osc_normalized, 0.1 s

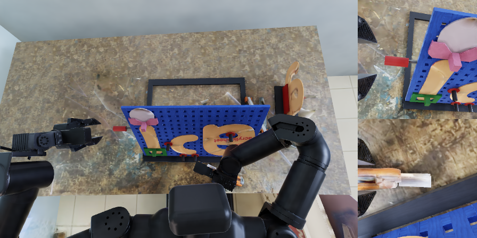R 184 -135 20, 12 -15 -98, 91 -39 17, 38. L 327 364 382, 33 -25 -91, -94 -8 -32, 45. Camera 145 -14 1127, 28 9 -95, 1 -100 -9

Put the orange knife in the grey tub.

[-0.007, -0.007, 0.052, 0.000, 0.000, 0.000, 1.00, 0.000, 0.000, 0.000, 0.000, 0.000, 0.000, 0.13]
